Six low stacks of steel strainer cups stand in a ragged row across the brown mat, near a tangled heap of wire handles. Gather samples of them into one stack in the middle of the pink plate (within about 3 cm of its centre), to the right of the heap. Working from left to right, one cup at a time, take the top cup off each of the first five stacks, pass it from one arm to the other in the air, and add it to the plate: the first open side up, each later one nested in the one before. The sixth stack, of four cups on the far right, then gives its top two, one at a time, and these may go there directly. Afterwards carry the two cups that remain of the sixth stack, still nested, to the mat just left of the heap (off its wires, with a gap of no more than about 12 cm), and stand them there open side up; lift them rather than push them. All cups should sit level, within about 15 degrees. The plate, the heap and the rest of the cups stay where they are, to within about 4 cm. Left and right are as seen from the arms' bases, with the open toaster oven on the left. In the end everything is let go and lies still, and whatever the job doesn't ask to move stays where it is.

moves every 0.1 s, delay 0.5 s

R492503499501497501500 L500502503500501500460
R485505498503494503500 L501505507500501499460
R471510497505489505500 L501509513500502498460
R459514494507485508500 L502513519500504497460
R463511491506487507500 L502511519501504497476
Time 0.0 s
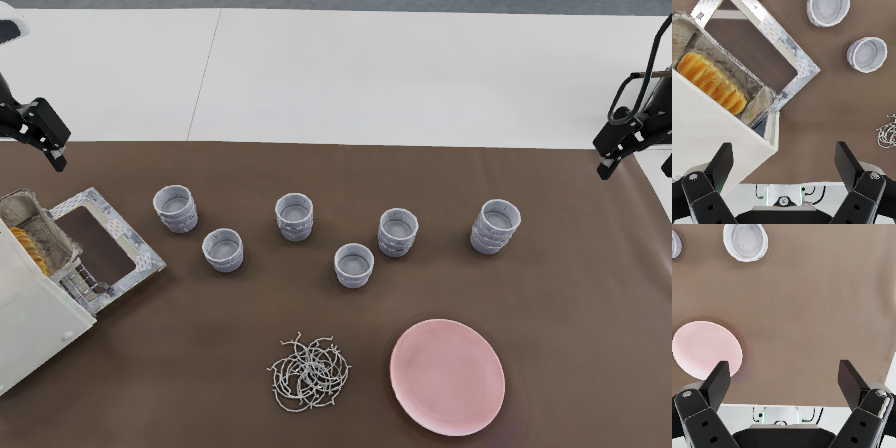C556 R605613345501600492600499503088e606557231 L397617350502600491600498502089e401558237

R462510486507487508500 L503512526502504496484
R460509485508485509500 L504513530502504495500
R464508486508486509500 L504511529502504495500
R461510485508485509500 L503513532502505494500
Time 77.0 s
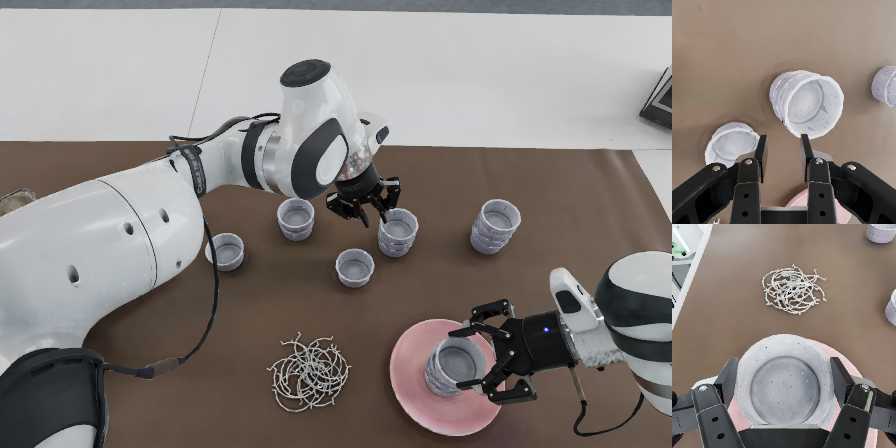C556 R548667299422562499502505600076e610555204 L523671367535594498594465503032e433589270

R499499505 L500500503
R498498502 L499498500
R499498500 L498497498
R499498498 L498498497
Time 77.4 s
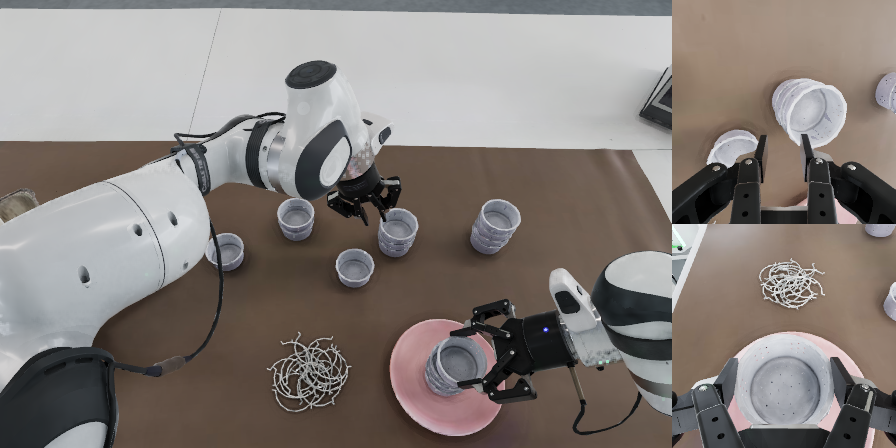C556 R549669300423564499503504600076e609555206 L524673369533594500594467503032e434591271

R499499498 L498498497
R499499498 L498499497
R499499498 L498499497
R499499498 L498499497
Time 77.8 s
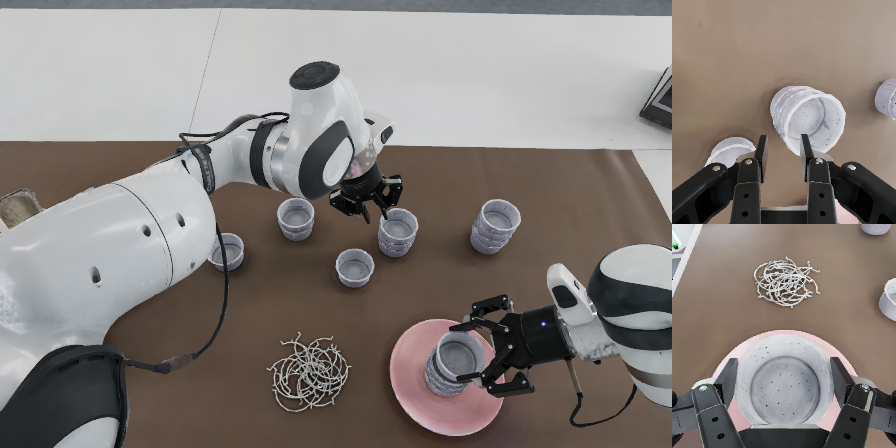C556 R549670302423564500503504600076e609554208 L524673371533594501594467503032e435593272

R500499498 L498499497
R500499498 L498499497
R500499498 L498499497
R501499498 L498499497
R501499498 L498499497
R501499499 L498499497
R501499499 L498499498
R501499499 L498500498
R501499498 L498500498
R500499498 L499501498
R500499498
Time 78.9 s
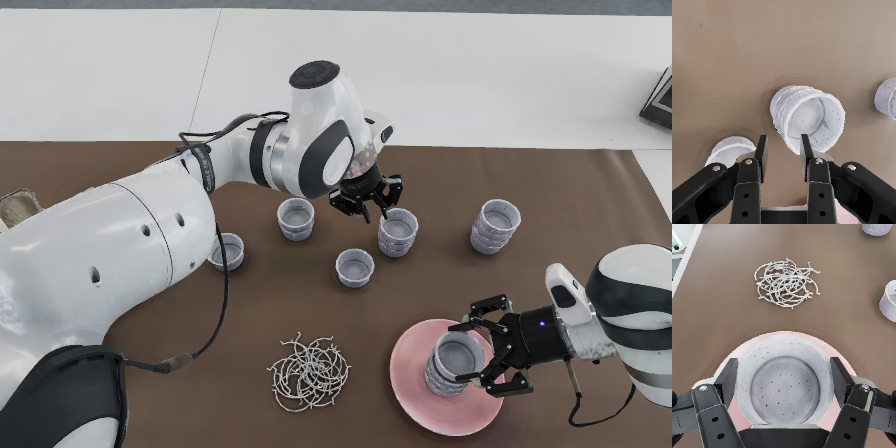C556 R549669302423564499503504600076e608554208 L524673371533594501594467503032e435592272

R500498498
R500498499
hold
hold
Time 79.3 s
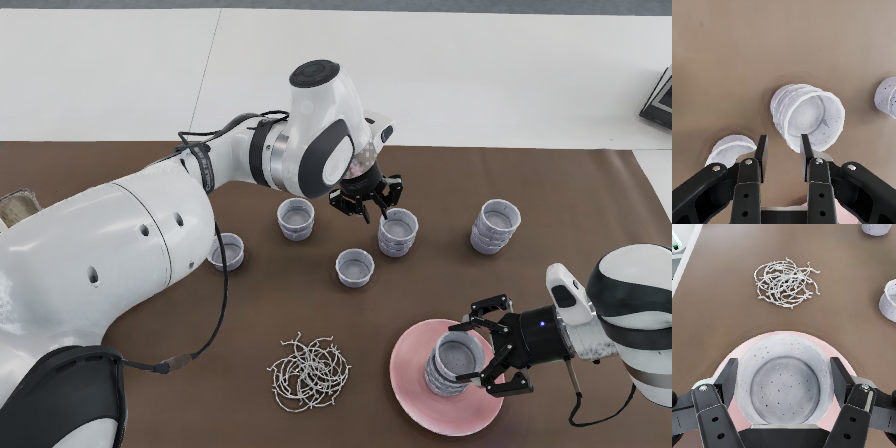C556 R549670302423564499503504600076e608554208 L524673371532595501595467503032e435592272

hold
hold
hold
hold
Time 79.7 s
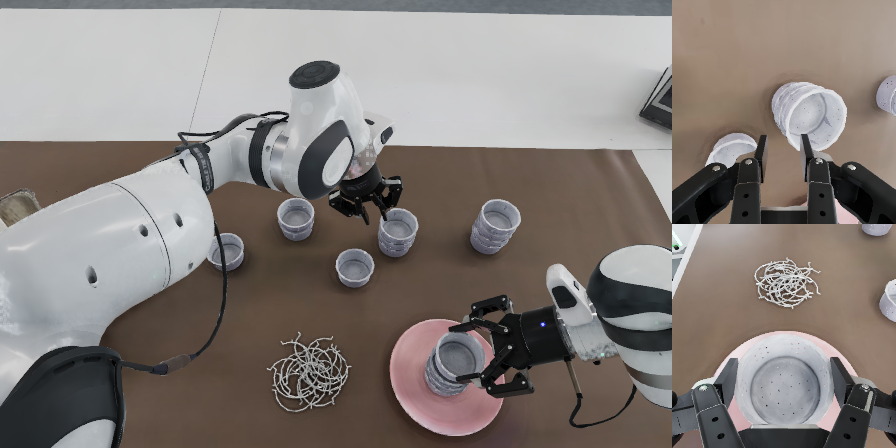C556 R549669302423564500503504600076e609554208 L524673370532595501595468503032e435592272

R499501501 L503505502
R497501502 L505511502
R498506502 L508518502
R498510502 L511525504
R499515502 L513527505
R499519502 L515527506
R499518502 L513520507
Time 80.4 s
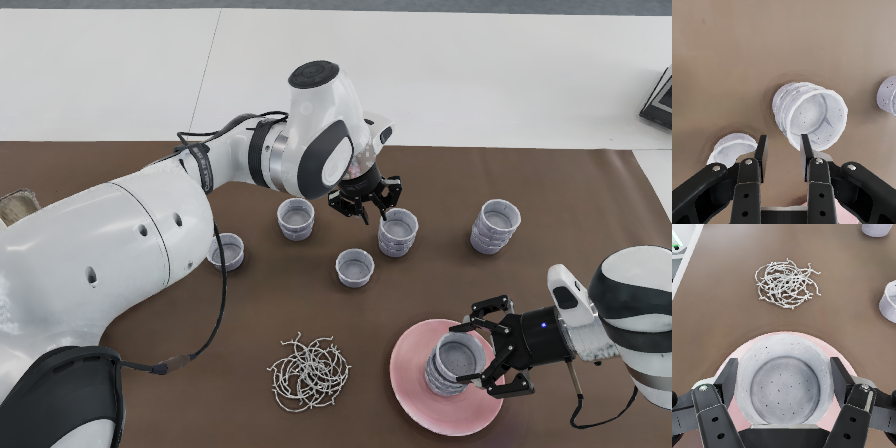C556 R549669301423564500503504600076e609554207 L524673370532595501595468503032e435592272

R498515504 L511513507
R498513504 L510507507
R498512505 L509504508
R498511505500498501514 L509504508502500500468
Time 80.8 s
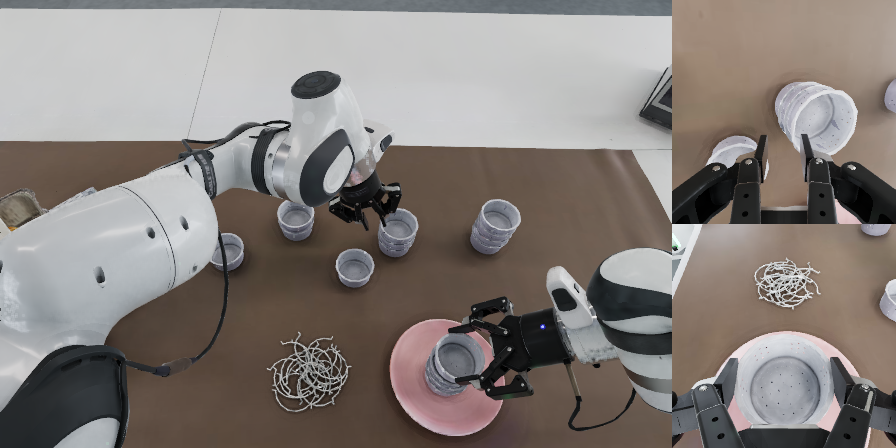C556 R549670301423564500504504600076e609554207 L524678369532595500595468503032e435593272

R498511505500498501513 L509504508502500500468
R498511505500498500513 L508504508502500500469
R498508505499499500510 L506504507501499500485
R498503506 L503504506501499500495
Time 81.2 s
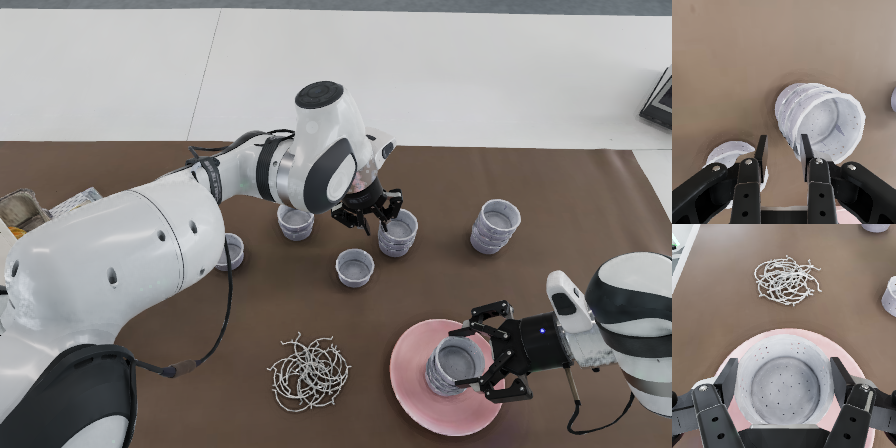C556 R549671300423564501505504600076e608554208 L525681369532595500595468503032e436594273

R498500505 L501504504
R499498502 L499504502
R499497500 L498504500
R500497498 L498504499
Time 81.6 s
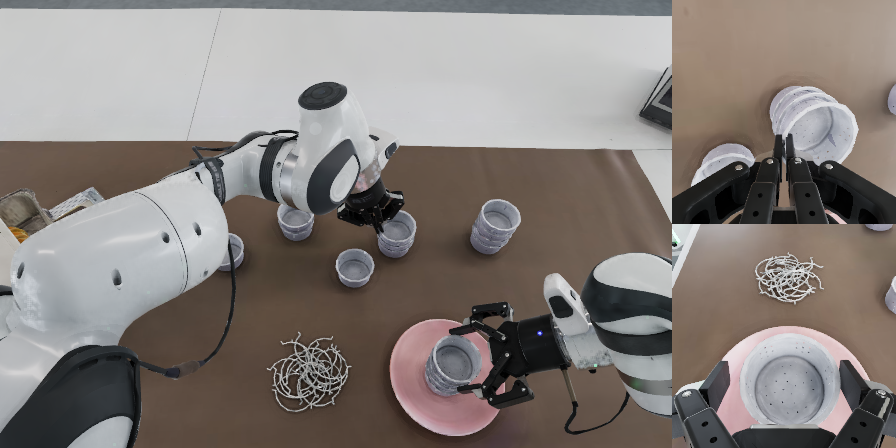C556 R549674300423563500503504600089e608554210 L527681370532595501595468503005e437595273

R500497498 L498504499
R501498498 L498504499
R503490498 L498498499
R505483498 L498491499
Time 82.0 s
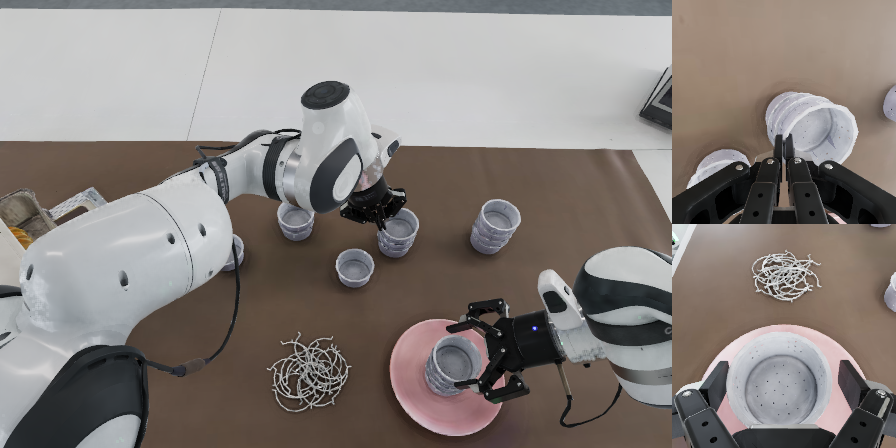C556 R548675302423564499503505600088e607554213 L528681371533595502594467503005e437597274

R506468500501500499500 L498485499
R506455501 L498479498
R506457498 L499479497
R497460503500499497500 L497470495
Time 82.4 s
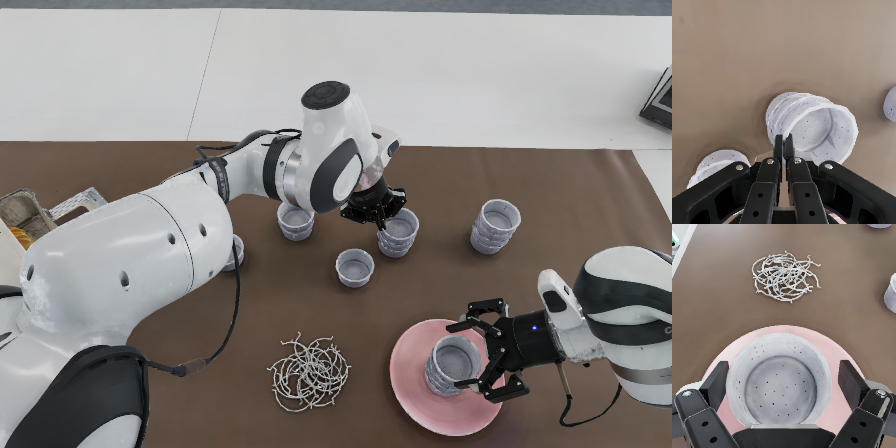C556 R548675302423563499503505600088e607554213 L528681371533595502594467503005e438597274

R488467507500499496500 L495462493
R483475509499499495500 L494460492
R475480512498498494500 L483457483
R472484515498498494500 L472457476
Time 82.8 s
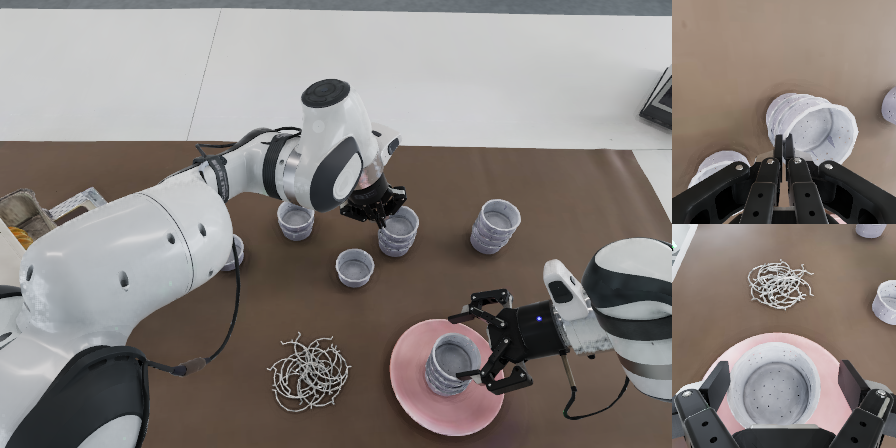C556 R548668305422563501504503600088e608554210 L528680372532595503594467503005e438597274

R473487518499499493500 L464459469
R472491522499499493500 L454467461497500501496
R472494524498499493500 L448475454496500500496
R471495525498499493500 L446481450496500499496
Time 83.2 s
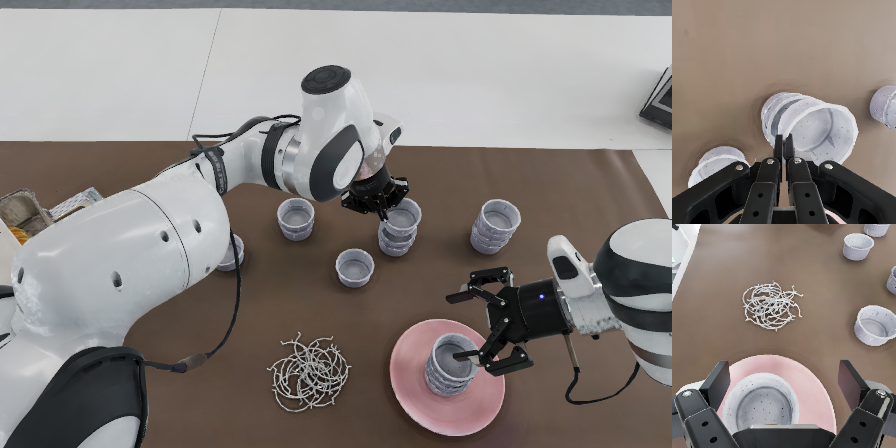C556 R544658309422562502504501600088e609554206 L528674373533594503594467503005e437595273

R480499519498499494500 L460485456497501498496
R479500520498499494500 L462487455498502497496
R477500520498500493500 L463487453498502497496
R472499523499500493500 L459487451498502496496
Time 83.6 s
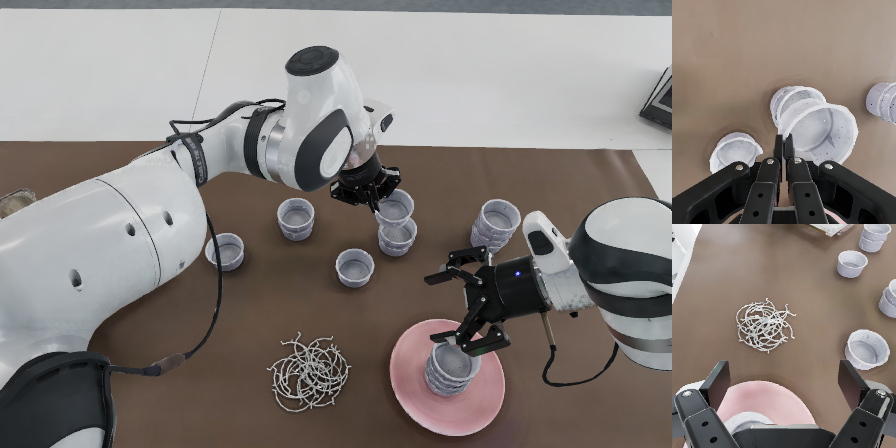C556 R535651314422563503504500600088e607554208 L521666371531595505595469504005e433588269

R477500517499500494500 L467487458498502496496
R475503517499499494500 L465486455499501496496
R473506518499500494500 L465487452499501496496
R468506521499500493500 L462488447499501496496
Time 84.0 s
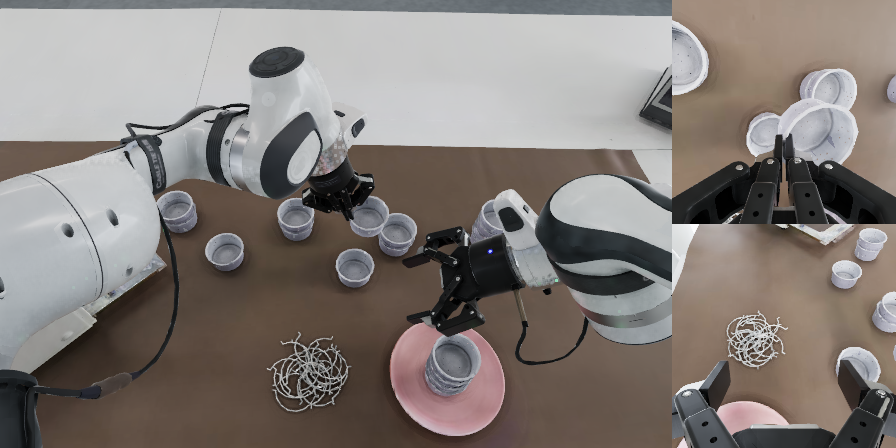C556 R527648319423564502503501600088e605554214 L509664365529596504595471506005e427577262

R475507516499500494500 L470489454499502496496
R476508515499500494500 L474488452500501497496
R479510514499500495500 L480489452500501497496
R481509513499500495500 L484490451500501496496
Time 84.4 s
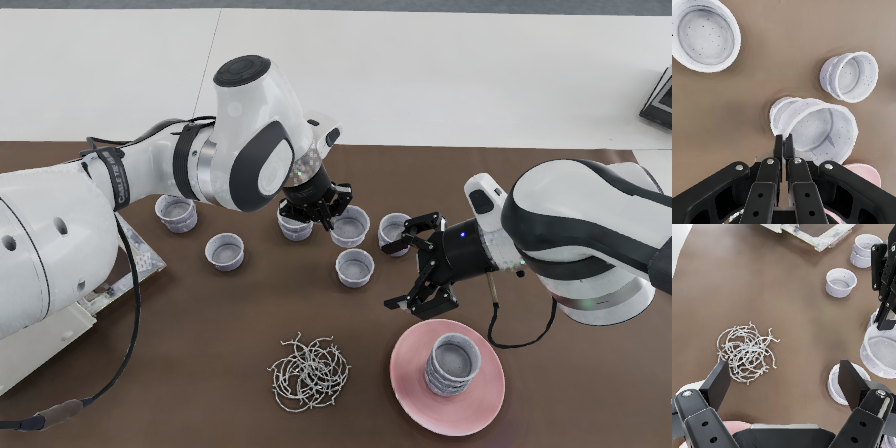C556 R519646324424565502504500600088e602555219 L500663358529596503595471507005e422570256

R482509511500500495500 L486491453500501496496
R485508510500500495500 L486492458500501496496
R490507508500500495500 L488492465500501497496
R492506507499500495500 L490493468500502497496
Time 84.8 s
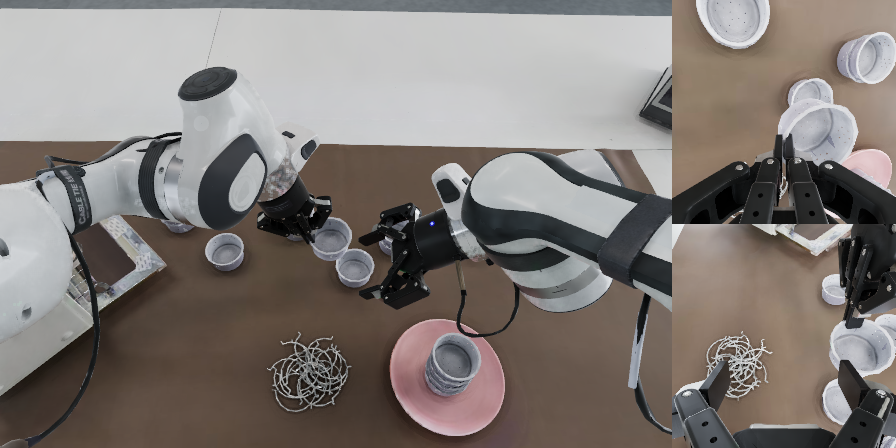C556 R510646328426567502504500600088e599556225 L492662351529596502595471507005e418565248

R493505506499500496500 L493493470500502496496
R493505506499500496500 L495494471500501496496
R493506506500500496500 L495494471500501496496
R493506506500500496500 L495493471500501496496
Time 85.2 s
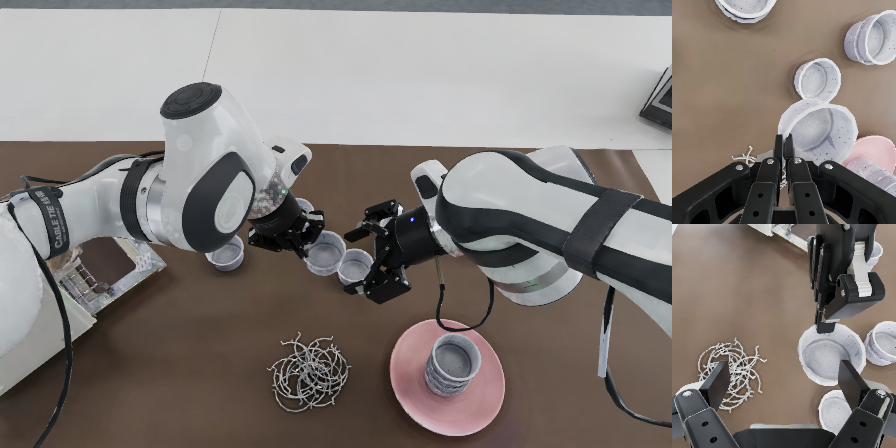C556 R505648330426568502503500600088e597557229 L490661343530595502595470508005e416561241

R493506506500500496500 L495493471500501496496
R495506505499500496500 L494493474501501497496
R497505504499501496500 L494493476501501497496
R499504504499501496500 L494493478501501497496
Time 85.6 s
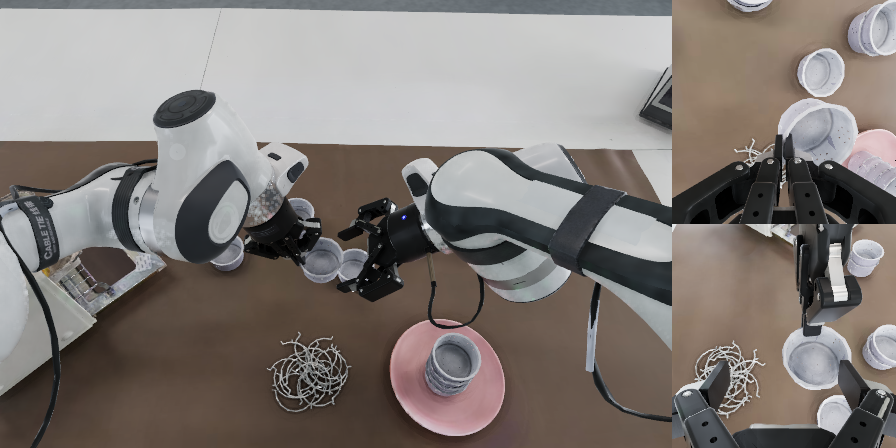C556 R503648331427568502503500600088e596558231 L489661340530595502595470508005e415560239

R500504503500501496500 L495493480500501497496
R500503503500500496500 L495493481500501497496
R500503502500500496500 L495494481500501497496
R500503502500500496500 L494494482
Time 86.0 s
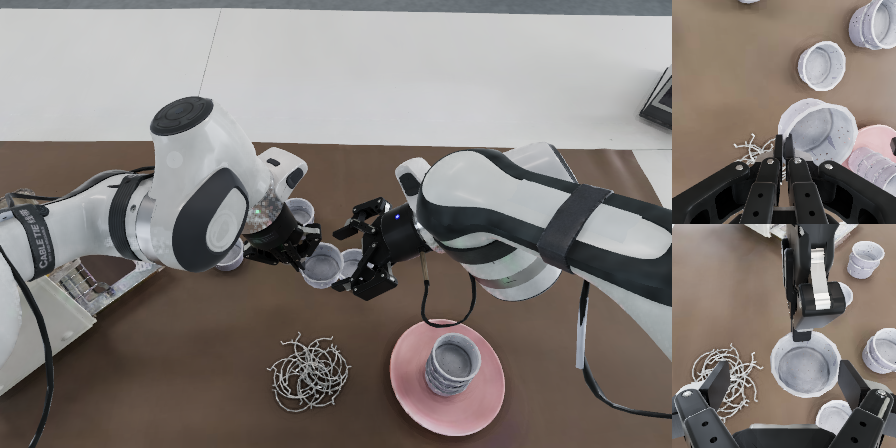C556 R501649332427568502503500600088e595558232 L489661337530595502595470508005e415560237

R500502502 L493496485
R501502502 L494498489
R502501502 L497500494
R503501502 L500501499
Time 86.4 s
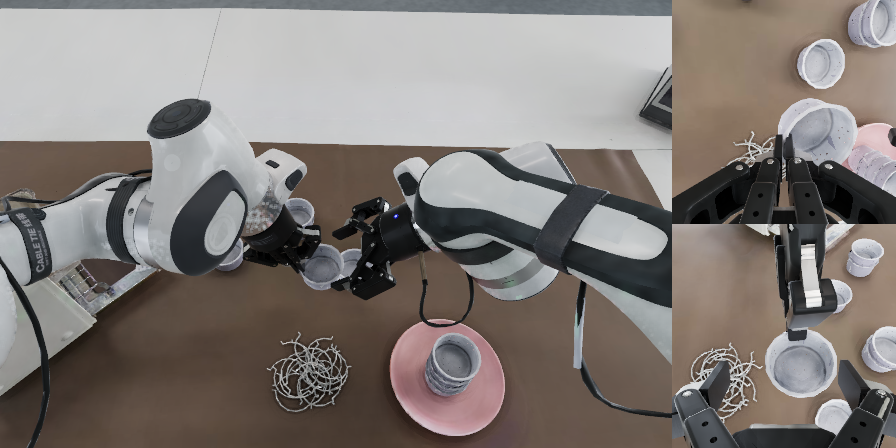C556 R501649332427569502503500600088e595558232 L489661336531595502595469507005e414559235

R502500501 L502502502
L503502503
L503502503
R500499498 L503502503
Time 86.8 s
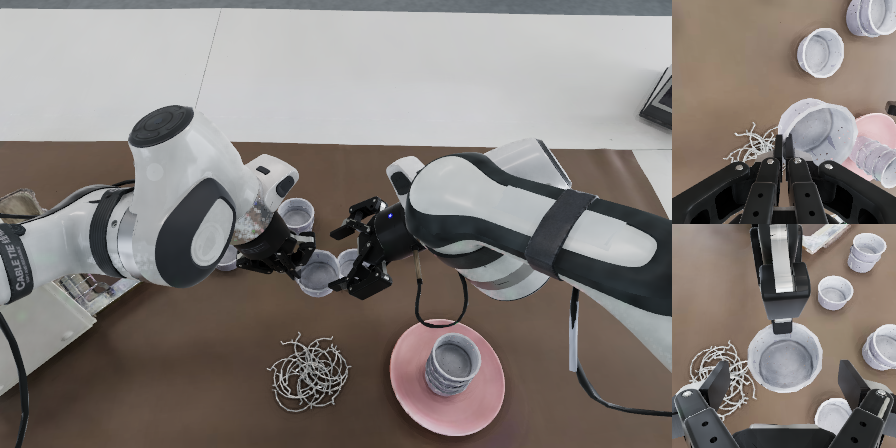C556 R500650333429571502503500600088e595558233 L487659332532595502594468507005e413558231

L503502503
L503502503
L503502503
L503502503
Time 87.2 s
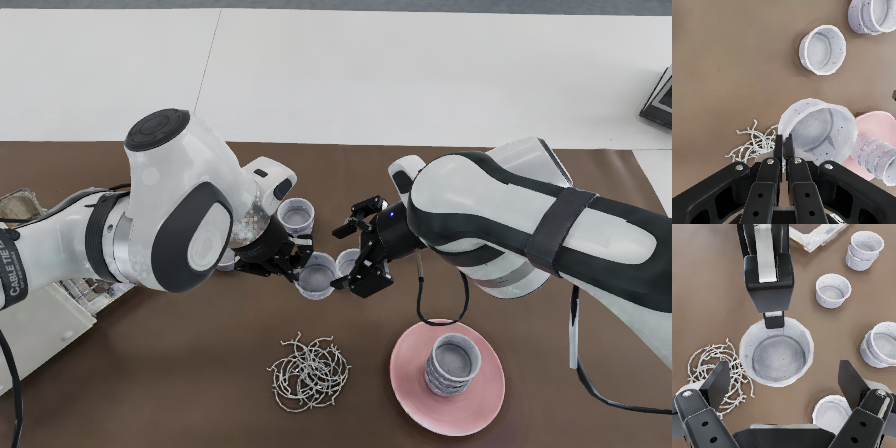C556 R501650333430571503504500600088e595558233 L487659331532595503594468507005e413557230

L502501503
L502500503
L502499503
L502498502
L501499501
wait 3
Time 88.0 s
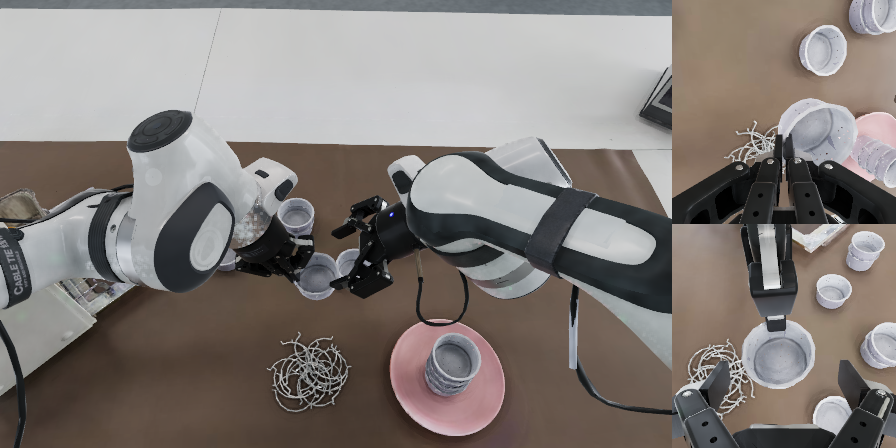C556 R501650333430571503504500600088e595558233 L487660332532595502594468507005e413558231

R495505499
R491510499
R483519499
R477527500
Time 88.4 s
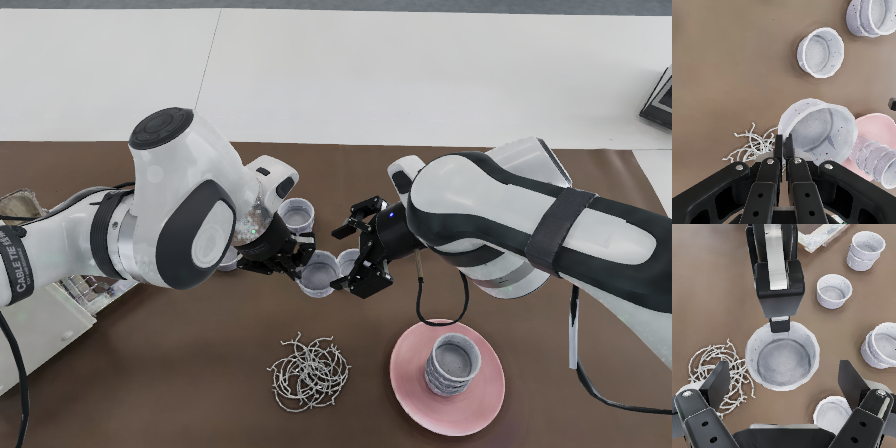C556 R501650333430571502504500600088e594559233 L488659333533595503594467507005e413558231

R475529503
R475527505
R480518507
R485510507501501503500
R488505507502501503500
R490502506502502503500
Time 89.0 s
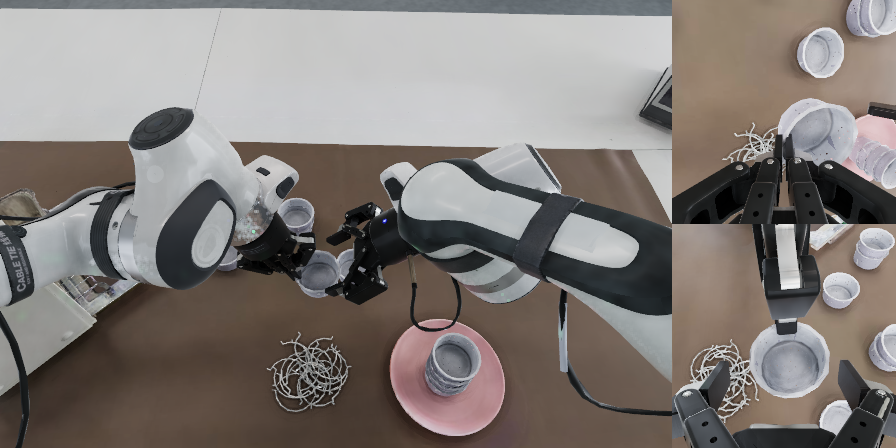C556 R498654331430572501502501600088e593559235 L488659333533595503594467507005e413558231

R491501506502502503500
R491502505502502503500
R492502504501501503460
R494503503501501502460
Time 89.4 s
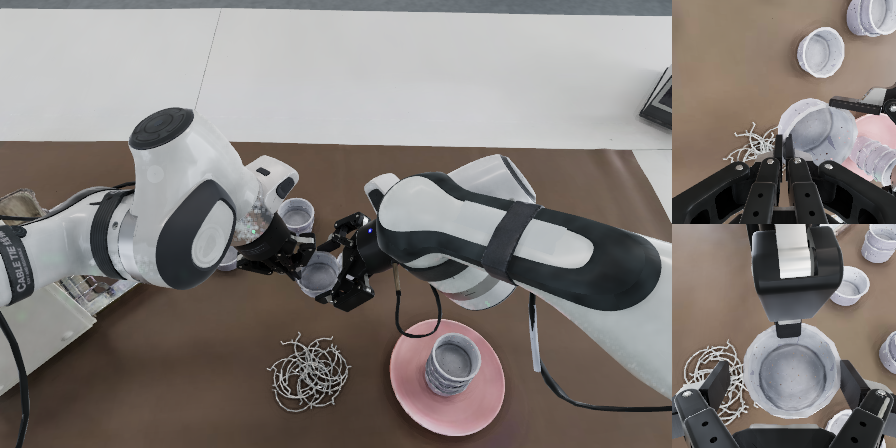C556 R495659331431573500502502600088e591561238 L488659332533595502594467507005e413558231

R497502503500501501460
R498501502500500500460
R499501501500500500460
R499501501500500500460
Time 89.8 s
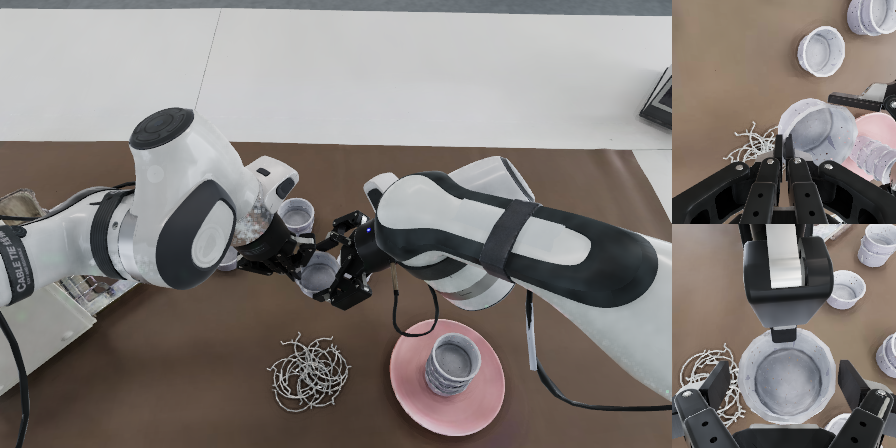C556 R494659332430571501503501600088e591561239 L488659332532595502594467507005e413558231

L501498500
L501498500
L502498500
L502498500
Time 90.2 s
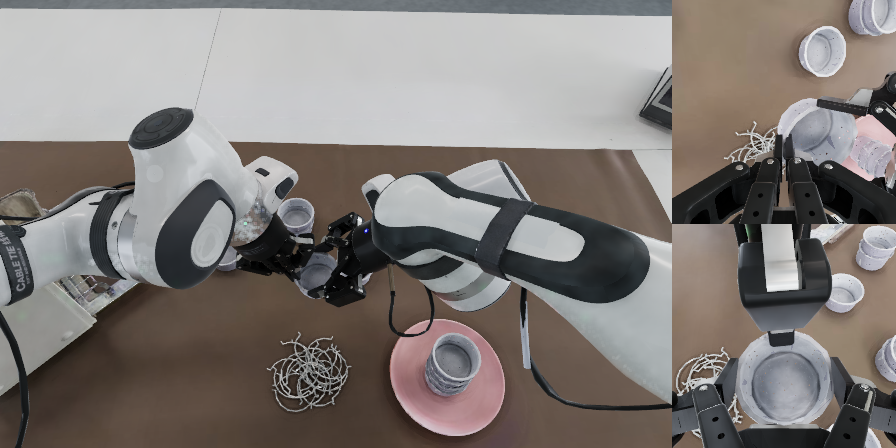C556 R493659333429571502503501600075e590561239 L487660332532595502594468507005e413558231

L502498500500500500528
L502498500500500500528
L502498500500500500528
L499500499500500500515
R502497500 L495503499
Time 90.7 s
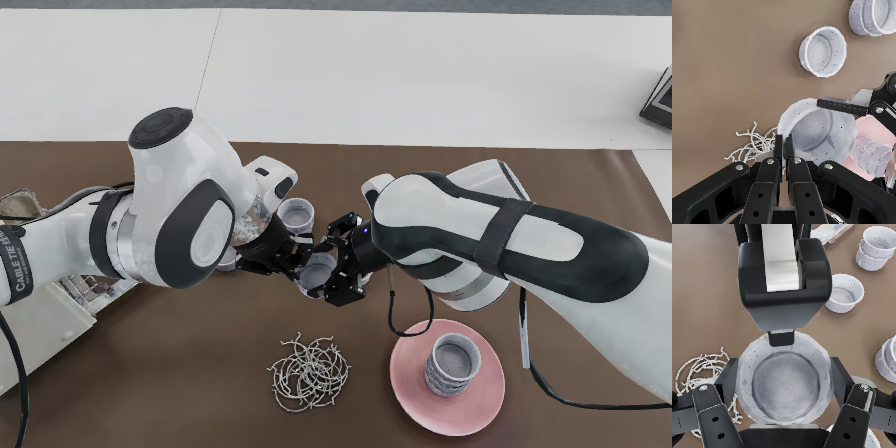C556 R493659333429571502503500600075e590561240 L487660332532595502594468507005e413558231

R503496499 L494504499
R503496499 L494504499
R503497498 L494504500
R503497497 L495503500
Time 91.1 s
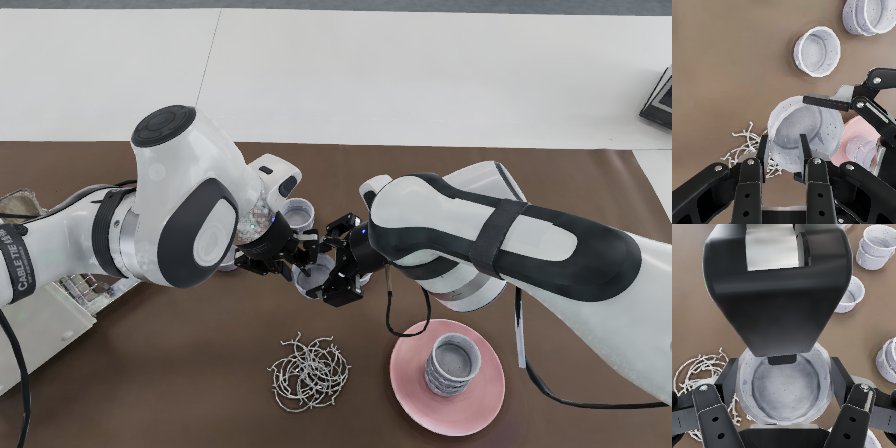C556 R492660333429571502503501600075e590562240 L489658332533594502594467506031e413558231

R503497497 L497503499
R503497497 L498502499
R503497497
R503497497 L498494500
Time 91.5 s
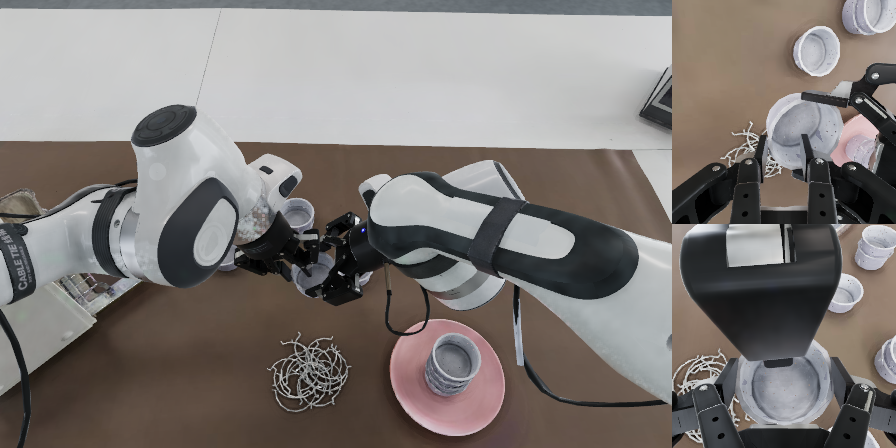C556 R492660334429571502503500600075e590562241 L489658332533594502594467506032e413558231

R503497497 L497488500
R503498497 L492476500
R503500496 L488465499
R510500492 L478458499501500500540
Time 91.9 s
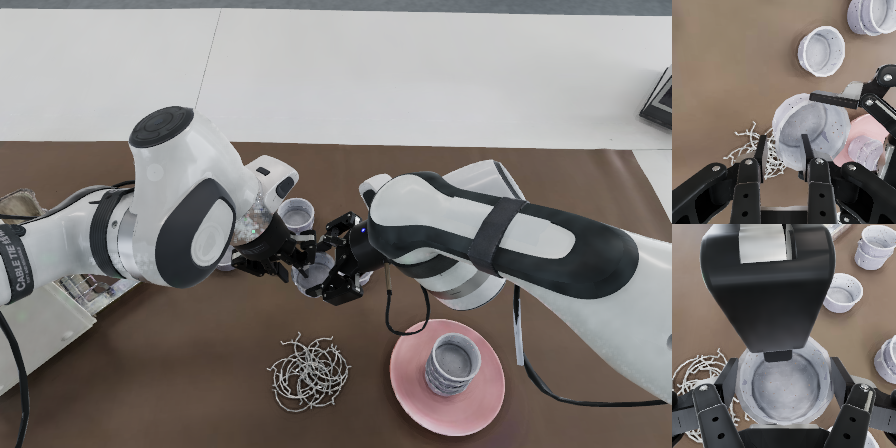C556 R492660334429571502503500600075e590562240 L487659332532595502594468507032e413558231

R518500489 L470456499501500500540
R517499490 L474466499501501500540
R526496486499500501490 L471473500501502500540
R532495481 L470480500501502500530
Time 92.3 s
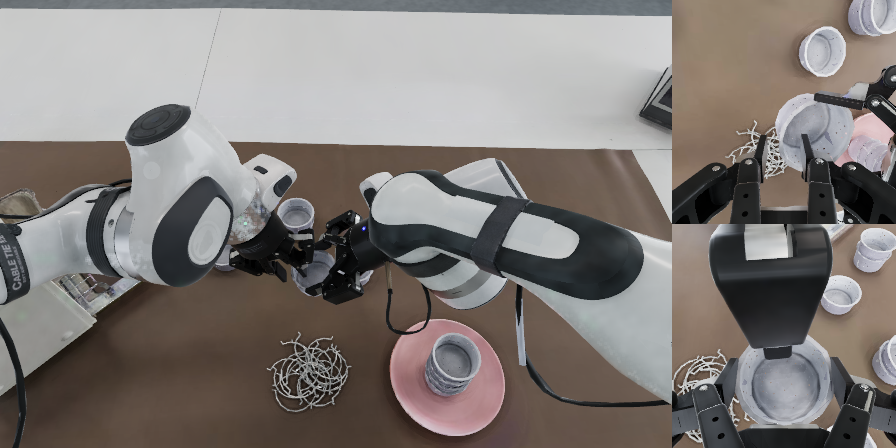C556 R492659334429570502503500600075e590562240 L486658332532595502594468507032e412557230

R535495480 L470484501500502499517
R540494477 L468485500
R541493475499501501490 L467484499
R542493474 L468483498
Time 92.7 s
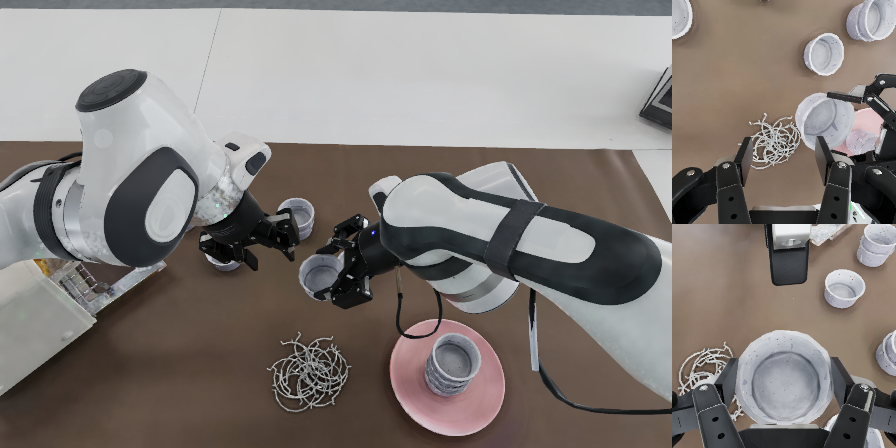C556 R496659331429571502503501600075e592560237 L479647332532595502594468508065e410556225

R543493474 L467482497
R543493474500501501490 L467482497
R542493475 L467482497
R542493475500500502490 L467483497
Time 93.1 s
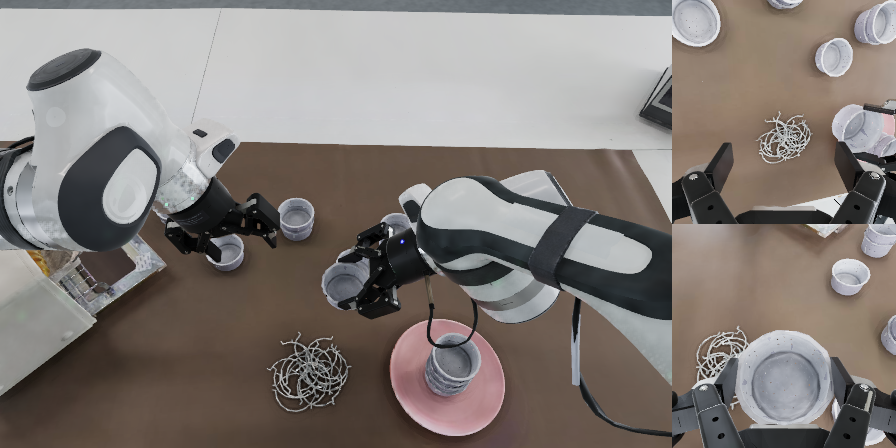C556 R506658326428570501503502600075e596558231 L469644334532595502594468508089e408555222

R543493475 L467483497
R543493476500500501490 L467483497
R544493476500500501490 L467483498
R545494475 L466482498
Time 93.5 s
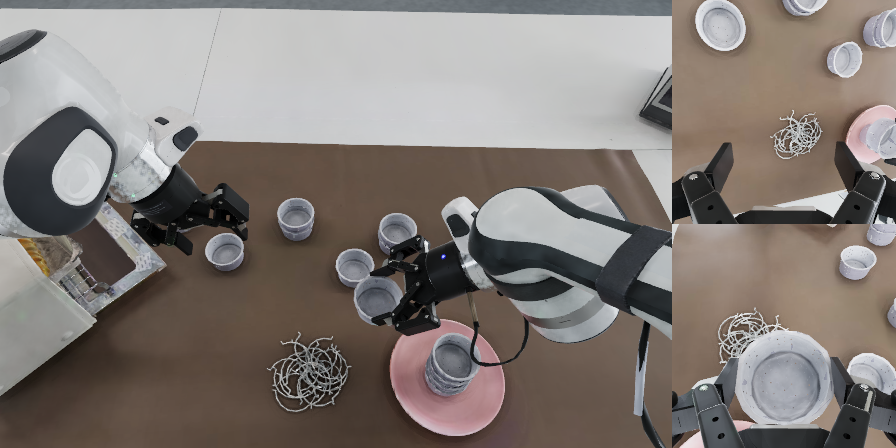C556 R519657319428569500503503600075e601555221 L459640334532595501594468508089e406555219

R545495475500500499490 L467482499
R534497481 L477485499
R528506485500499497490 L480486500
R523513488500499496490 L483488500
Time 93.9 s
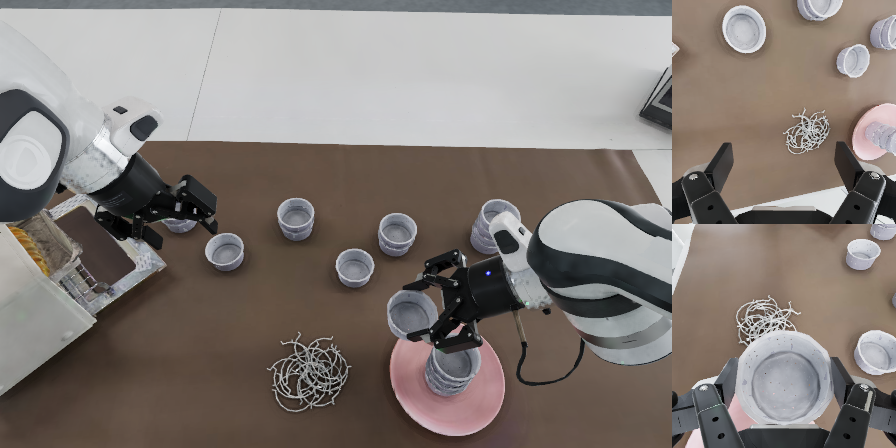C556 R531655312425567500503504600075e605554211 L449636335533594501594467508089e404555217

R521519490500498496490 L482488501
R520519492500498496490 L483488501
R518516494500499496490 L484489501
R514514497500499496490 L486490500
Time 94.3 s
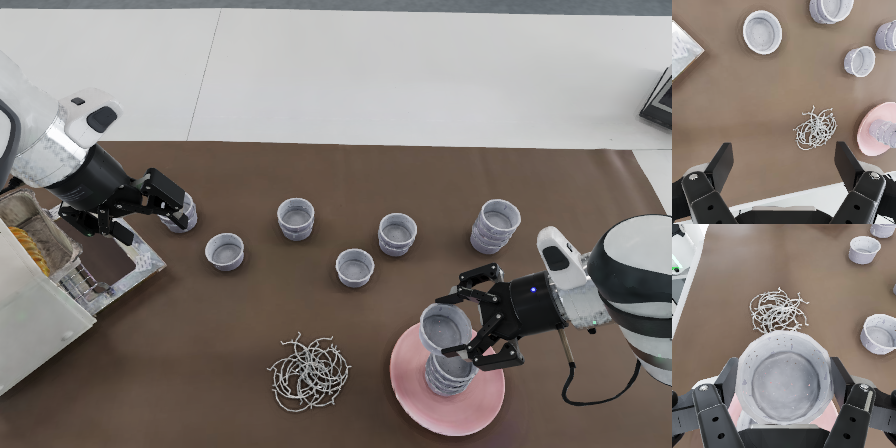C556 R542653306423564500504505600075e609555202 L440633334534594502594466508089e403555214

R511512499500499496490 L488491500
R509512501500499497490 L489491500
R508513503500499497490 L489491500
R507514504500499497490 L489491500501501502500
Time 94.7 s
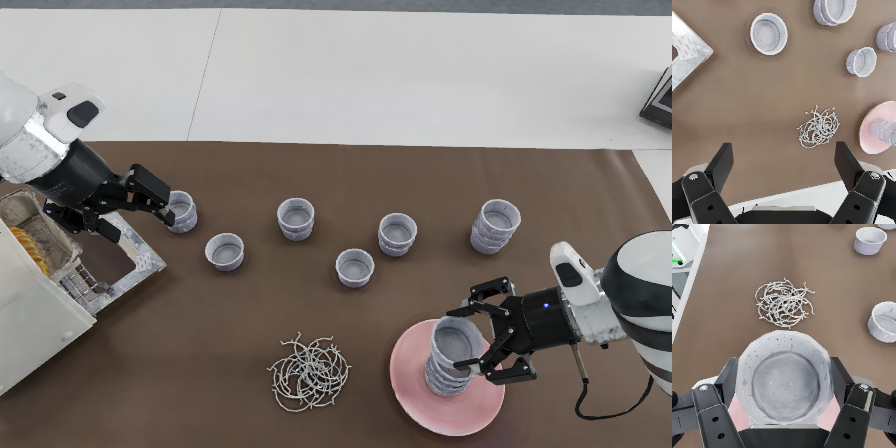C556 R546658303423564500504505600075e609555200 L436631335534594501594466508089e402555214

R506513506500500497490 L489491500501501502500
R505512507500500497490 L491492500501502503500
R504510508500500497490 L493493500501502503500
R504509509500500497490 L494494500501502503500
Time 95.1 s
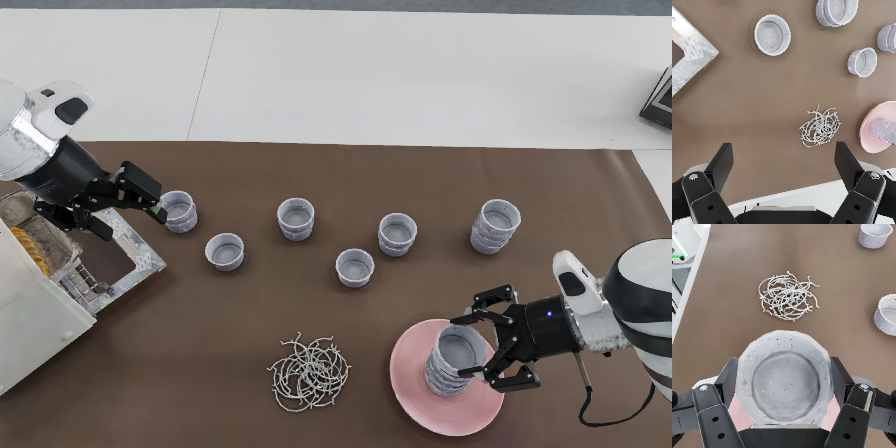C556 R547660301424565499503505600075e609555200 L434631335535594502593465508089e402555214

R504509510500500497490 L493494500501502503500
R504509510500500497490 L493494500501502503500
R503508509500500497490 L493495499501501503500
R502506508 L495496499
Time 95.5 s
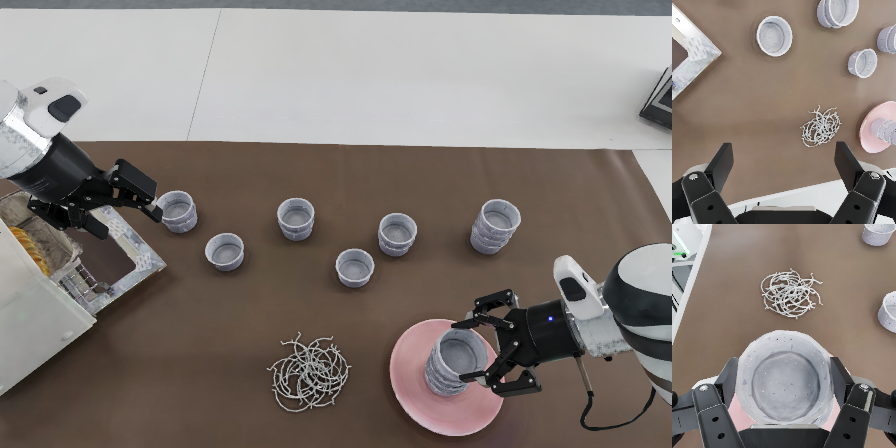C556 R548662300424565499503505600075e610555200 L433630335535594502593465508089e402555214

R501503506 L497499499
R500500504
hold
hold
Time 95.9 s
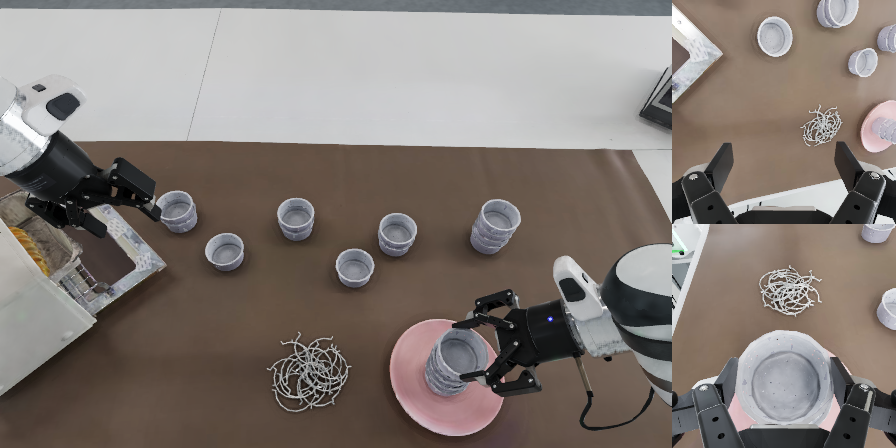C556 R549663301424565499503505600075e609555201 L432629335534594502594466507089e402555214

R500499498
R500499497
R500499497
R500499497
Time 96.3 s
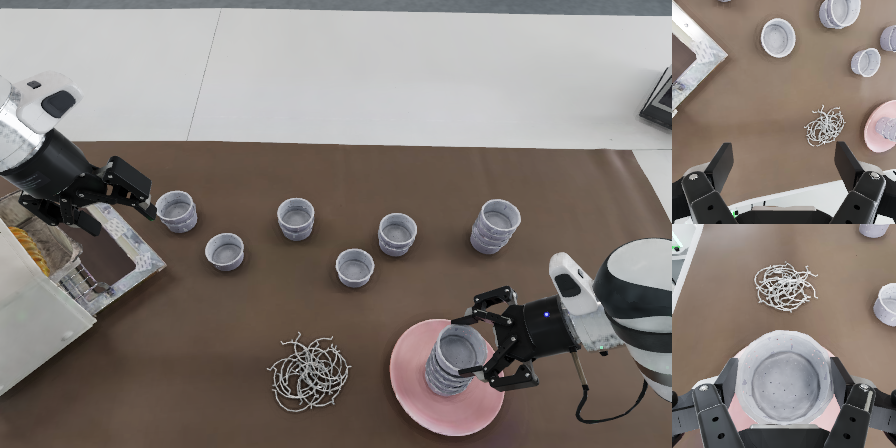C556 R549664303425566499503505600075e609555204 L431628335532595502594467506089e402555213

R500499497
R499499497
R499499497
R499499497
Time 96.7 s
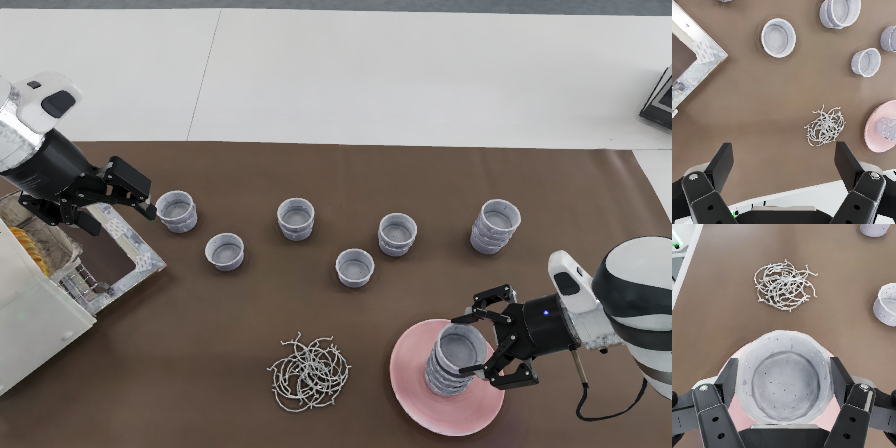C556 R549664303426567499503505600075e609555204 L431628335532595502594468506089e402555213

R499499497
R499499497
R500499497
R500499498
R500498498
R500498498
R500498499
R500502498
R501506498
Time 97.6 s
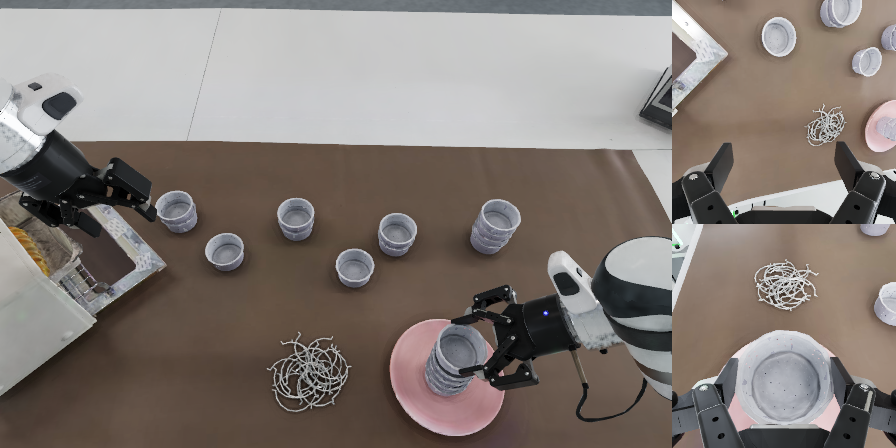C556 R549664303426567499503505600075e609555204 L431628334532595502594468507089e402555213

R501510498
R501512499
R500510501
R500508504
R500506505
R499505506
R499505506503500501514
R499505506503500501514
